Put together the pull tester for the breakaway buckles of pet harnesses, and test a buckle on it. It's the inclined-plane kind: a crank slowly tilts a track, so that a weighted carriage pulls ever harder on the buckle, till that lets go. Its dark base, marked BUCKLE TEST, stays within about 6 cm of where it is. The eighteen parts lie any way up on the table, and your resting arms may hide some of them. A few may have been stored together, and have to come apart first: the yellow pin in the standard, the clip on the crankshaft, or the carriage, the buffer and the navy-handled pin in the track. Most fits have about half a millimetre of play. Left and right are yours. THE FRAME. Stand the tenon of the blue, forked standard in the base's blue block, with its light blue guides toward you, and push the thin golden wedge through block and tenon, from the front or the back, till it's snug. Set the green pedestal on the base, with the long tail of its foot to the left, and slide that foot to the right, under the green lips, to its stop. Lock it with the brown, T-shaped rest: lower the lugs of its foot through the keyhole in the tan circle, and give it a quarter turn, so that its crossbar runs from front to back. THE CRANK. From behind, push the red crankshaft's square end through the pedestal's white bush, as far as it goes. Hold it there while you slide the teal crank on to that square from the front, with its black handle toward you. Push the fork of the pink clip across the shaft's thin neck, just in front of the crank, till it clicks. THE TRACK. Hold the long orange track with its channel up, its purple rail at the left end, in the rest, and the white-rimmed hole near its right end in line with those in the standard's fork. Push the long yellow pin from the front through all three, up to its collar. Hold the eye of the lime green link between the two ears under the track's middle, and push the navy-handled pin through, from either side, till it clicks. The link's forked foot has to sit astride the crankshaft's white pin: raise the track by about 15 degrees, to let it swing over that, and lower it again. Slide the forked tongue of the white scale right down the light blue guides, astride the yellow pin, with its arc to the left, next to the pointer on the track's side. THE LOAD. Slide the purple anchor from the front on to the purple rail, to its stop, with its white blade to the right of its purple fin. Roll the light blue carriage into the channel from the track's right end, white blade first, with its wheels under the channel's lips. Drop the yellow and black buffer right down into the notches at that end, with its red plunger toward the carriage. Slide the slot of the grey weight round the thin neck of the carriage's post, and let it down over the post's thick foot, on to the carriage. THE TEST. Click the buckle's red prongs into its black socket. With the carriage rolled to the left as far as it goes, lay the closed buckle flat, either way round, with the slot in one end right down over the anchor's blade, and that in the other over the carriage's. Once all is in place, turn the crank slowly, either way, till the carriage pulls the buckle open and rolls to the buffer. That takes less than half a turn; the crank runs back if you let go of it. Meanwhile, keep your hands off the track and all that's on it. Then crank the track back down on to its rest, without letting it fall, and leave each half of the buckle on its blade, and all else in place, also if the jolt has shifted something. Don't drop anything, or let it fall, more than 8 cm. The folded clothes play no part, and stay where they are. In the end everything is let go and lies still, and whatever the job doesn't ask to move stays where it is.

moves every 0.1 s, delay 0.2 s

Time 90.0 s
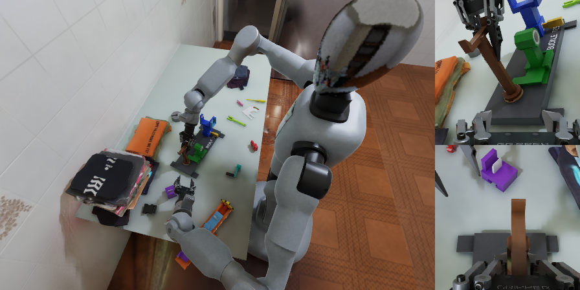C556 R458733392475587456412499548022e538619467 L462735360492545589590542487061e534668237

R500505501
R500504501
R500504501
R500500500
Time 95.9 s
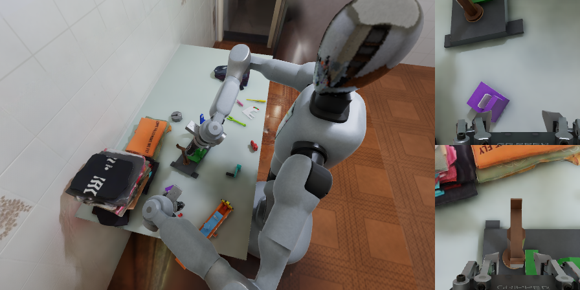C556 R463724390456587524547500588041e529633454 L453734330498590544583527451061e524654236

L493498482492502501500
L494498485493501501500
L495499481490502501500
L493497481490502501500
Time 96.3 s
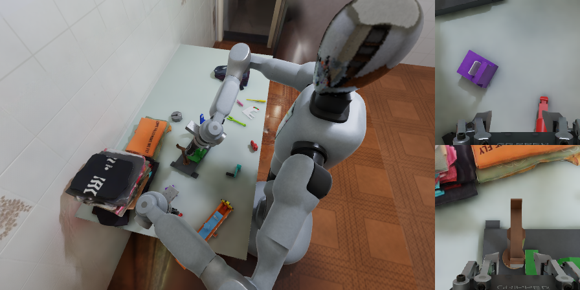C556 R463724390456587524547500588041e528632454 L449733319497596529581520444061e521653237

L497499491495501500500e493492502
L497500492494501500500e493491502
L496499487491501501500
L496498490493501501500
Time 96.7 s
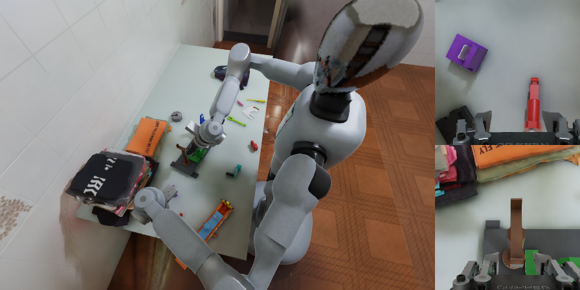C556 R463724390456587524547500588041e528632454 L448732313497598518579514440061e519652239

L498499492494501501500
L498500493495501501500
L499500497497501500500e495491501
L499499496493502500500e489492505
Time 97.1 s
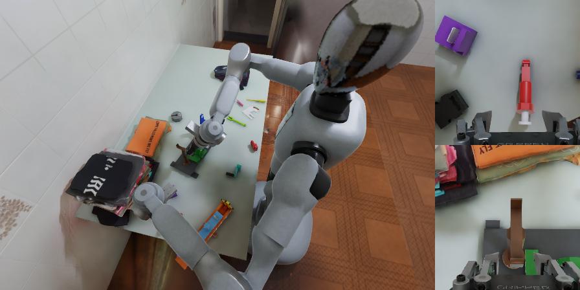C556 R463724390456587524547500588041e528632454 L446732308495600508578508438061e516652240

L497499491487503502500
L499499496489503502500
L502500501495501500500
hold
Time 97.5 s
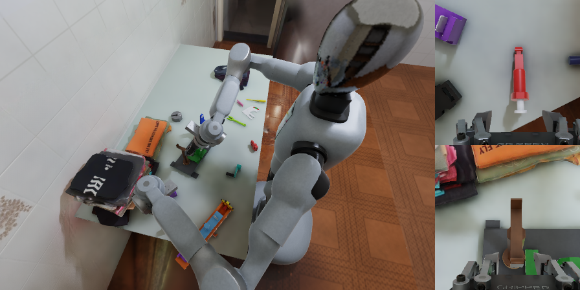C556 R463724390456587524547500588041e528632454 L445732306494600495576501435061e513650243

hold
hold
hold
L501505500495499504487
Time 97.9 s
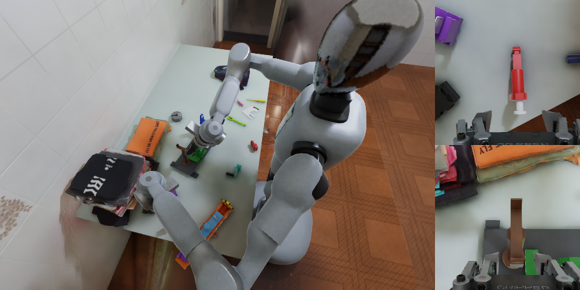C556 R463724390456587524547500588041e528632454 L446732306494600493575499434061e511649244

L503510501490499508487
L510515508489500509490
L510517508489500509500
L506520504492501506500
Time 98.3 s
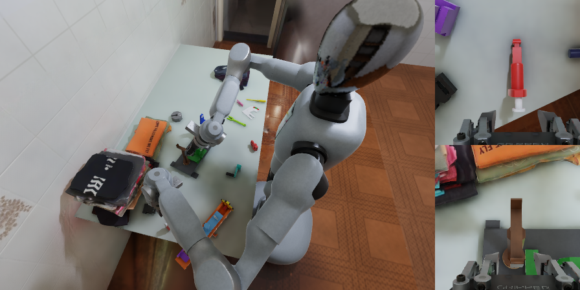C556 R463724390456587524547500588041e528632454 L446735305487598483577499437050e509649245

L501519500495501503500
L499513497497500502500e494496505
L499512497e495493503
L497510497
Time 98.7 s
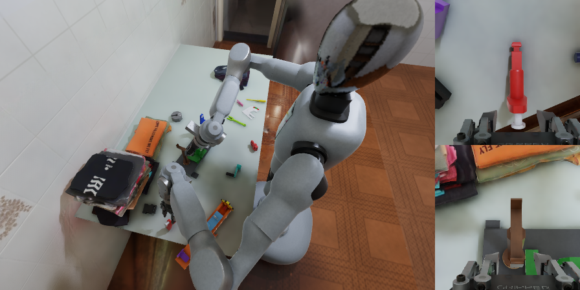C556 R463724390456587524547500588041e528632454 L447742306479594473577499437048e505650249

L497509496
L498508498
L499508498
L499508498
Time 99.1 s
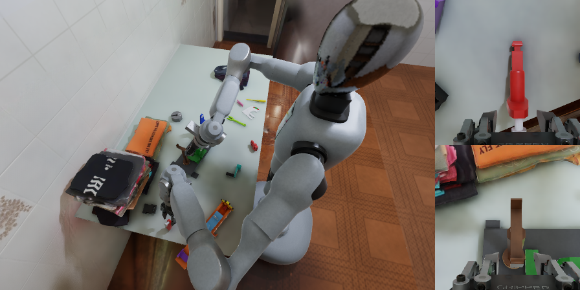C556 R463724390456587524547500588041e528632454 L446746305478594472578499437048e504649249

L500506499e496493502
L500505499e495491502
L497504498
L499503498500500500460
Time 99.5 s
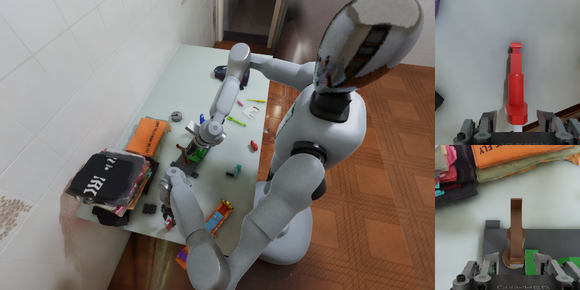C556 R463724390456587524547500588041e528632454 L446748305479594472577499437048e504648250

L500502500500500500460
L500501500500500500463
L500501500500500500473
L500501500500500500473
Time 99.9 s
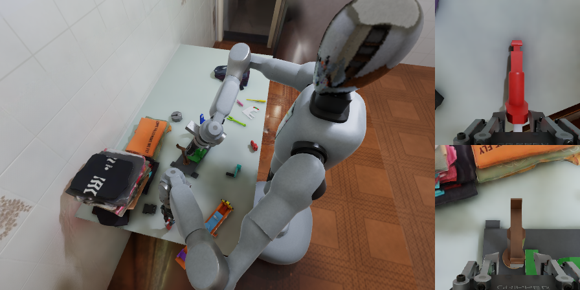C556 R463724390456587524547500588041e528632454 L445749304479594472578499437027e503647250

L500501500500500500473
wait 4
L500501500500500500522
L500501500500500500522
L501501500500500500519
L501500500500500500506
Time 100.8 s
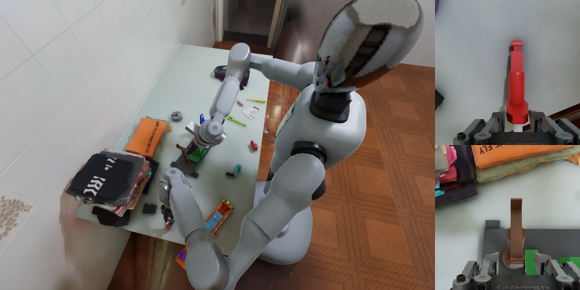C556 R463724390456587524547500588041e528632454 L445749304479594472578499437035e503647250

hold
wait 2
L503488504
L505476507
L504469510
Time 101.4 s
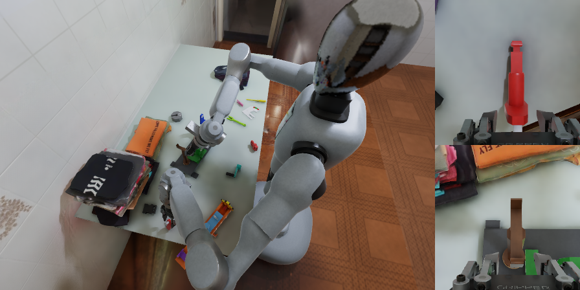C556 R463724390456587524547500588041e528632454 L446749304479594472578498437048e503647250

L504469510
L505469510500500500514
L505469510501500501514e493475502
L505470509500500501509
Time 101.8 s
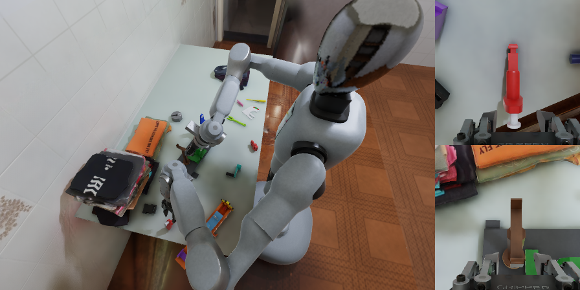C556 R463724390456587524547500588041e528632454 L449738307480594472578498437050e503643250

L506471508
L502482506
L500493502
hold
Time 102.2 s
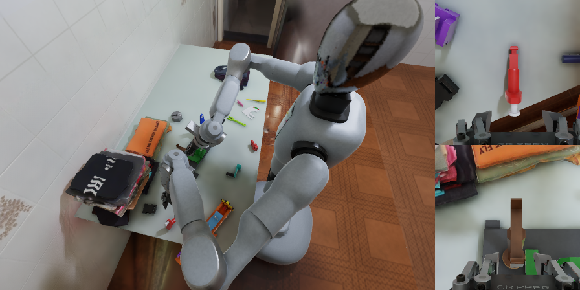C556 R463724390456587524547500588041e528632454 L451728311480594472578498438061e500633251

hold
hold
hold
L497511497501501500487
L494522494501501500487
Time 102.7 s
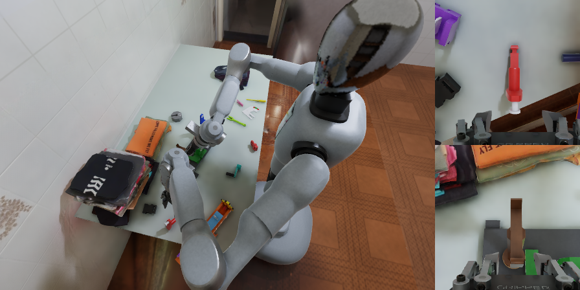C556 R463724390456587524547500588041e528632454 L451726311479594472578499437061e500632251

L494529488500500499491
L493528489
L493526490e498501502
L495523492e498499503
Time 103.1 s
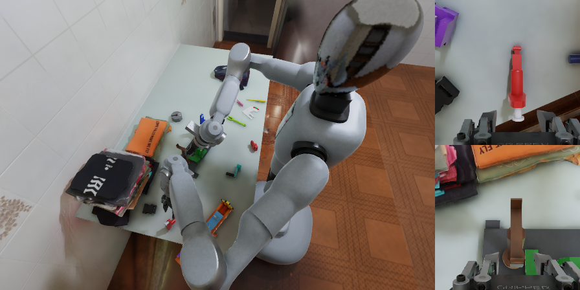C556 R463724390456587524547500588041e528632454 L449734309478594473577500436049e500634251

L495517494
L495514495
L497513496
L497511496
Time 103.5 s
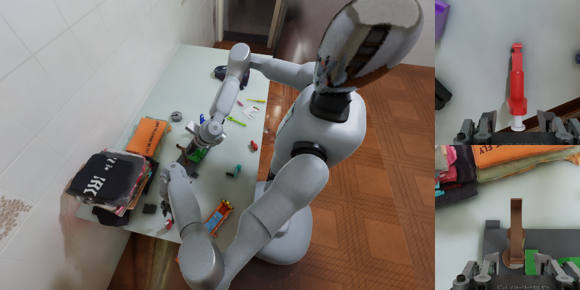C556 R463724390456587524547500588041e528632454 L447742307479594473577499436049e500635251

L498509497
L498508497
L498508497
L499506498
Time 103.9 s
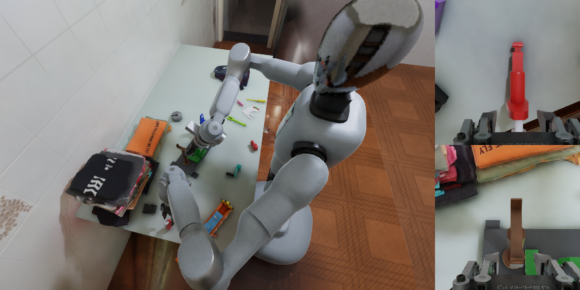C556 R463724390456587524547500588041e528632454 L446746305479594473577499437049e499636252

L499505498
L499506499
L499505498500501500460
L500503499500501500460e499496501
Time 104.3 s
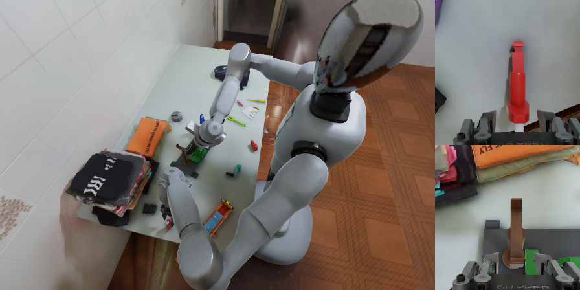C556 R463724390456587524547500588041e528632454 L445748305479594473577499436049e499636252

L499501499500500500462e499495501
L499500499500500500473
L499500500500500500473
L499500500500500500473
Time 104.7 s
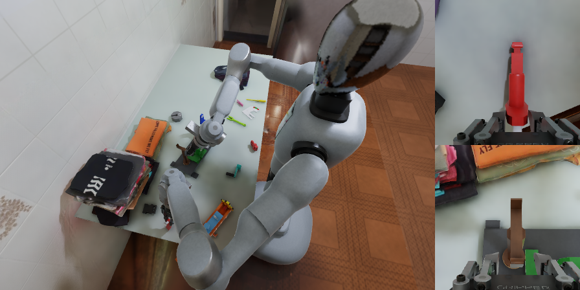C556 R463724390456587524547500588041e528632454 L445749305479594473577499436027e499636253

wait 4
L500500500500500500522
L500500500500500500522
L500500500500500500519
L500500500500500500506
hold
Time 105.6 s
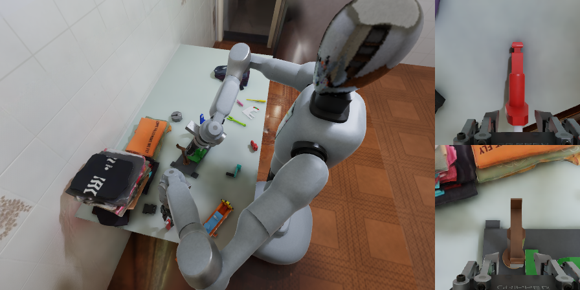C556 R463724390456587524547500588041e528632454 L445749305479594473577499436045e499635253

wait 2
L503488503
L506476506
L506470509
L506470510
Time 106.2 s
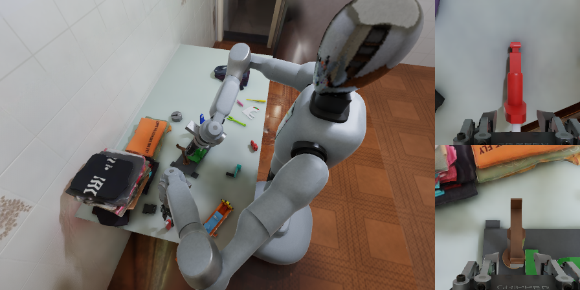C556 R463724390456587524547500588041e528632454 L446747305479594473577499436048e499635252

L507471509501500500513
L506470509501500501513
L507470508500500501509
L507470509
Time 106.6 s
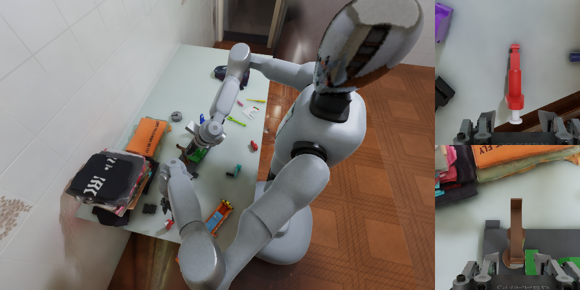C556 R463724390456587524547500588041e528632454 L449735308479594473577499436055e500631251

L504483506e500488501
L501494502e499492501
L501501499
L501500500
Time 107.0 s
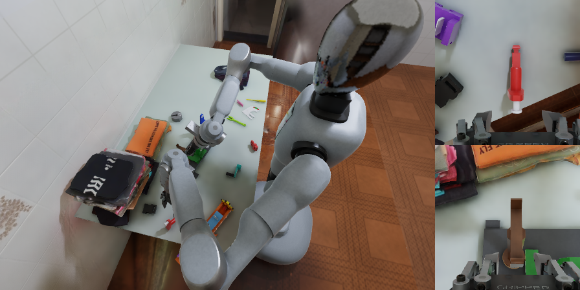C556 R463724390456587524547500588041e528632454 L450726311478594473577500436061e500627251

hold
R508502495501492501521 L502499496506500495500
R515504491501484501521 L503497492512501490500
R523507491501481500514 L498495488514498490500
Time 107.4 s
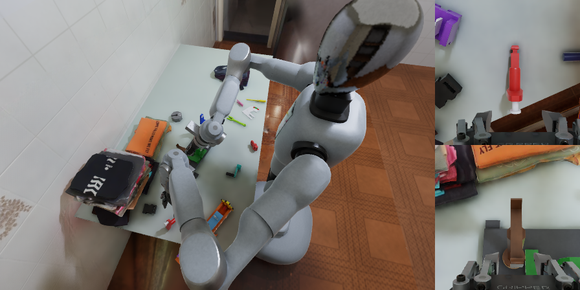C556 R463724389455586523545500589044e529632454 L451726311480595475576499435061e501627250

R524506492502481501500 L498496491514495490500
R526507492502481501500 L496497492513491491500
R528507492501481501500 L494498492512489493500
R528507495501481500500 L494499495510486494500
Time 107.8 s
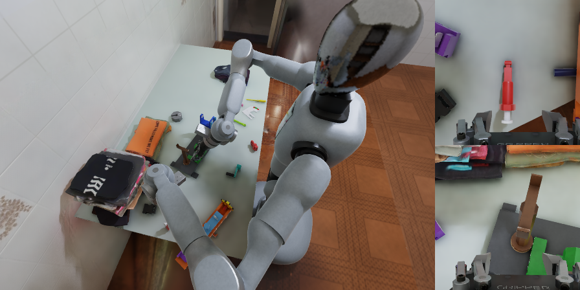C556 R471726385449585511520499598061e532630459 L453725308496600494578500438061e509628242

R529507496502481500500e516503520 L493500496509484495500
R528505499502481500500e518504522 L492501499507483497500
R531508498501482499500 L492502499506482499500
R529506501501482500500 L493503502505482500500
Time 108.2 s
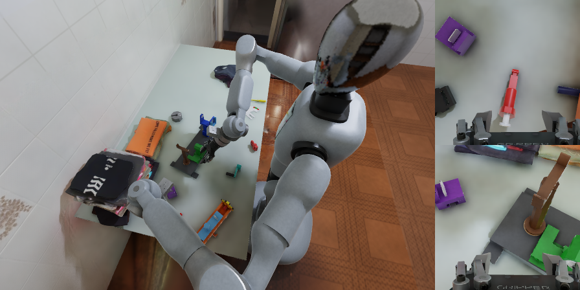C556 R481728382446584498492497600061e537628466 L451724307503600509589501455061e513629239

R528505503501481500500 L493503501503482500500
R527505507501481499500 L494503503502482501500
R526505508501482499500 L494503504501482503500
R526505511501482500500e527494522 L497504505500482503500
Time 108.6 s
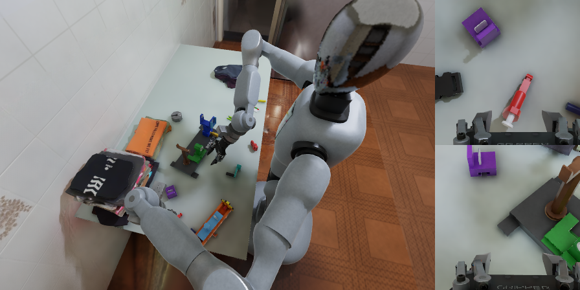C556 R493731382449584484464496593061e545626474 L448725308500599516598503480061e515629237

R527507512501482499500e529495522 L498503506499483503500
R529509514500483498500 L498503503500485503500
R517505510500491499500 L501502503499490503500
R518507511501491499500 L501502500496487504500e480415531
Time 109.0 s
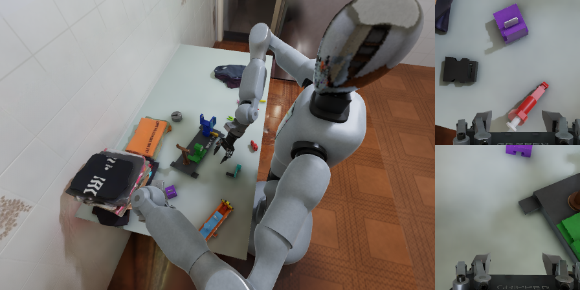C556 R504733384456585471440496580061e555623482 L445727310492598516600508505061e515627238

R525510509500485500500 L500501496493482505500e478407543
R530514515500485499500 L498501485491477507500e481413548
R531516514500486498500 L499501479489476508500e486431547
R530516513500486498500 L503502486490478506500e487455542
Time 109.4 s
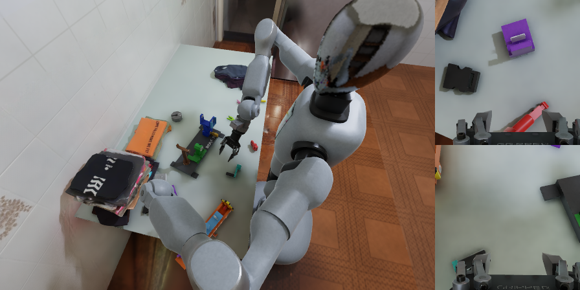C556 R513736388463585463426497567061e562620487 L446728315486598514597511520061e509608246

R528518513499487499500 L507503496492484505500
R523517512499489499500e512503506 L507503500494487504500
R516513510500494499500 L508503502496492502500e491487525
R512511507499494499500 L504501502496494502500e491484529
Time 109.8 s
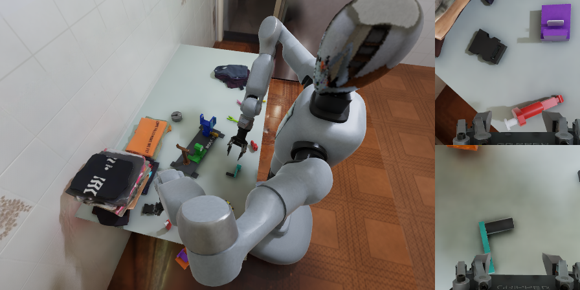C556 R525742392473585454413499549061e567618489 L446728310475597496585524546061e503590261

R513511505499492499500 L503501499496493502500
R509512507500493499500 L505502500496494502500
R508509505500495500500 L504501502497495502500e494486530
R506508505500496500500 L503501503498496501500e495482535
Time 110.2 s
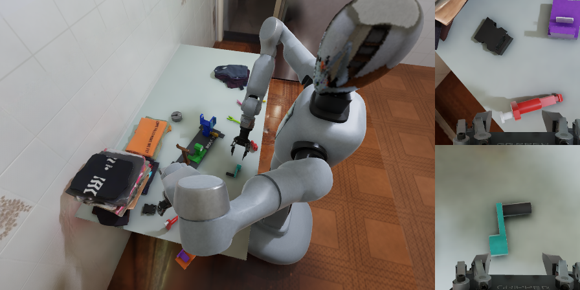C556 R531747394479584451408500540061e569619490 L447728310473596487579529554061e499586271

R505505503
R501503503 L503501499496493503500
L506501499493487505500e491491548
L509501504492487504500e491490560
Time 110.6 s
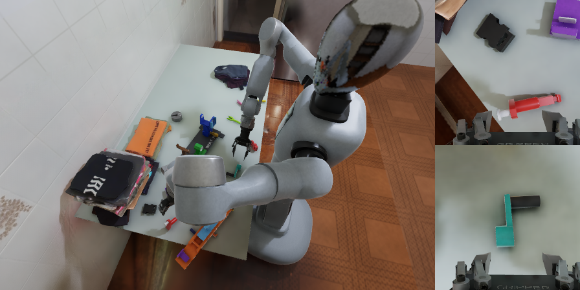C556 R533749395482584449406501535061e569619490 L448728310472594482574533559061e497581282

L507500500490487504500
L503501500494492502500
L499501503
hold
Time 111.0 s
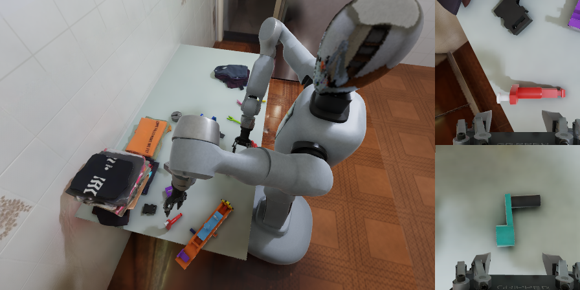C556 R533749395482584449406501535061e569619490 L452728310472590466560544567061e494579299

hold
hold
L499501500505502505462
L499500499510505510462
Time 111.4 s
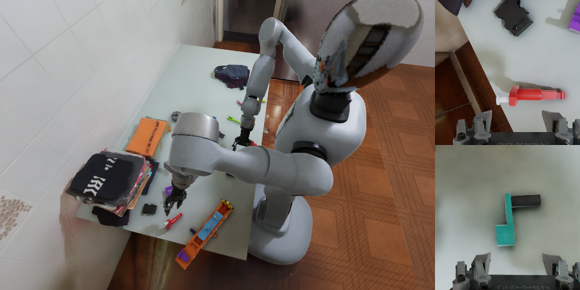C556 R533749395482584450406501535061e569619490 L452728310472590465559544567061e494580300

L506505493511507511473
L508509492511507510491
L509514489511507509500
L507516488512507510500e503522454
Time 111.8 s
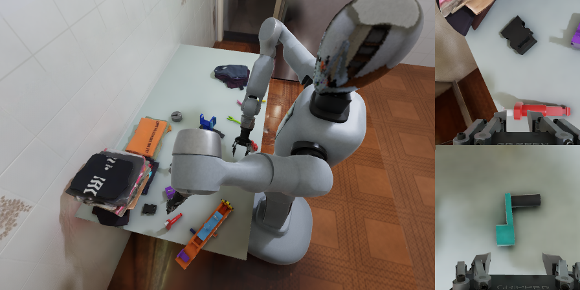C556 R533749395482584450406501535061e569619490 L449729310456588480558545568024e495580289

L509519486512506509500e503528450
L510521485512506508500
L507518487513506509500
L506518486513506509500e508532461
